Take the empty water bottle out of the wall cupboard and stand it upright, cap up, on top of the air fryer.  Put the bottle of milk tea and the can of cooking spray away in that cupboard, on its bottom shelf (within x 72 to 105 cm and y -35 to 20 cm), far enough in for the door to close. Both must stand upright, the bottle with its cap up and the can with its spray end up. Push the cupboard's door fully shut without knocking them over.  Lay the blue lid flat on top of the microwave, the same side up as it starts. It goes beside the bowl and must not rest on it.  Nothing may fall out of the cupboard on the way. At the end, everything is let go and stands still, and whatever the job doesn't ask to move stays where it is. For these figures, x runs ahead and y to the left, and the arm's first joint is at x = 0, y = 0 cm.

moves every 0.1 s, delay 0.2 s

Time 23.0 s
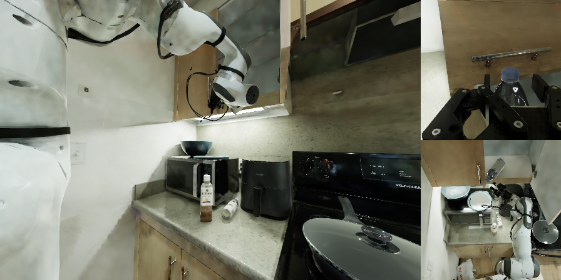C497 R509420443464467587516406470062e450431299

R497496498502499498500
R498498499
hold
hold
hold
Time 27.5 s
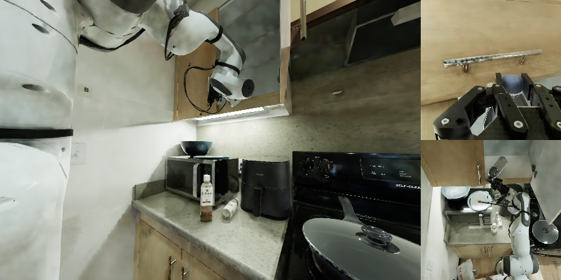C497 R507407450464464586514407467032e452432303

R496501497
R497501499
R498501501
hold
hold
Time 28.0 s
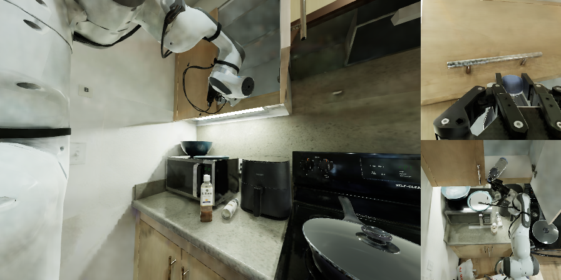C497 R506408448464466587513406468032e451432301

hold
R502499501
R502499501
R502500502
R501500502
R501500502
R501500502
R501499502
R501499502
R501499502
R501498501
R501498501
R500498501
R500498501
hold
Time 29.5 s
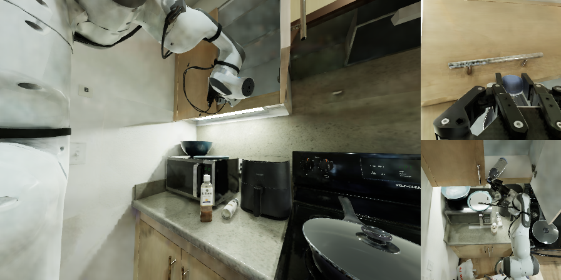C497 R506408448464465586514406468032e451432301

hold
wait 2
R500491490499502503490
R500482480499505505490
R500469461498509511490
R500458444497514515490
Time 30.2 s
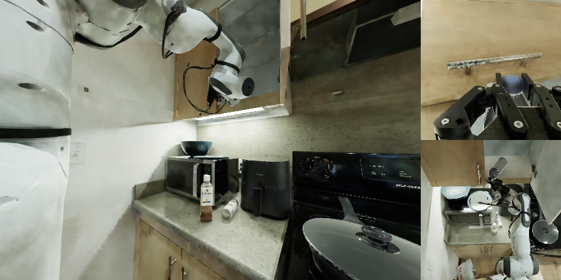C497 R506407448464465586514406468032e450431301

R498462436497516518490
R496471433497516519490
R495484437498514518490
R499496440498514520490
R503504442498514523490
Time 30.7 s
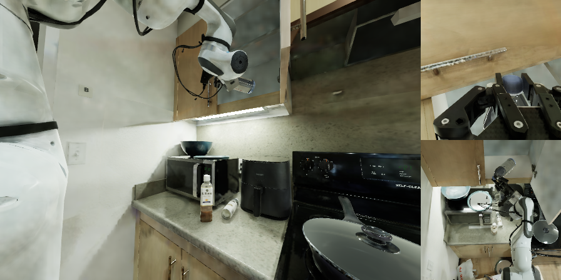C497 R507392434481463591523408468032e440430289

R503509454498511519490
R505517459498510521490
R510523462498510523490
R519533469499510527490
R525539474499509528490
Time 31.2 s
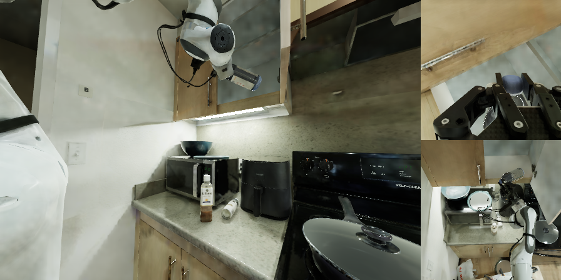C497 R510389418502464593537414466032e428431277

R529544482499507528490
R531547489500506527490
R527540492500505523490
R529539495501504522490
R532540498501504522490
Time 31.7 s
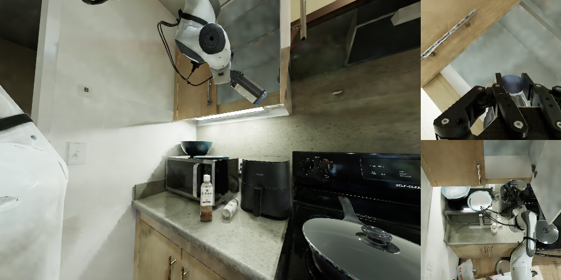C497 R519399412521469593558428463032e425432274

R532538499501504521490
R534541501501504522490
R535541502501505522490
R534539502501505521490
R535539504502505521490
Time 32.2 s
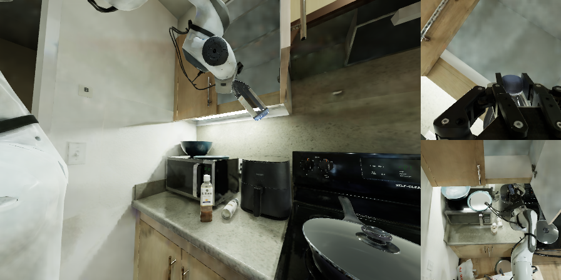C497 R530411413530474592572443460032e429431277

R536538505502505522490
R537537505502505522490
R538538506502505522490
R538538507503505522490
R538538508503505522490
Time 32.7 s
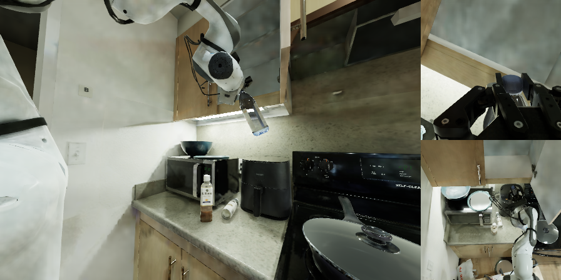C497 R542425416538481590582461457032e435430283

R538539509503505521490
R538539509503506521490
R538539509503506521490
R528529506502505517490
R529525510502505515490
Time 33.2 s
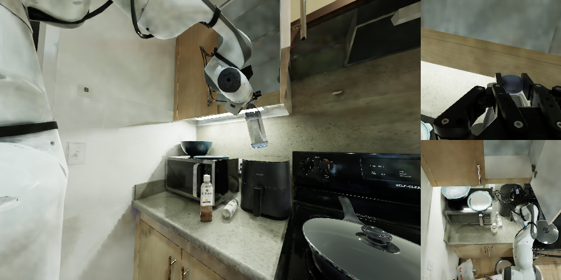C497 R555438420545487588587482453032e443430290

R530523515502505514490
R527519514501504512490
R528517521501504509490
R529513526500503506490
R523509521500503505490
